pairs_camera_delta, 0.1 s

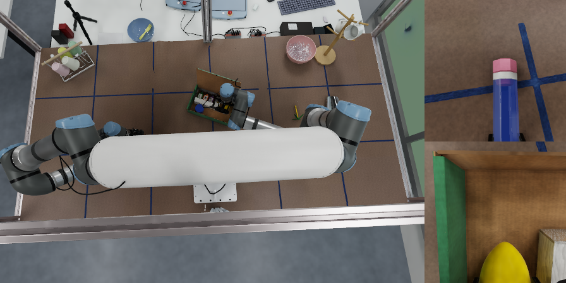R 95 -246 1692, 5 11 99, -94 -33 9, 59. L -458 7 1657, 26 25 93, -12 97 -23, 30. Camera 1628, -1 -23 -97

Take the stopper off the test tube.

R: position x=-1 y=-4 z=-46 grip=+1 | L: position x=-1 y=-10 z=-44 rotation rx=-0.1 ry=-0.1 rz=+0.0 grip=-30
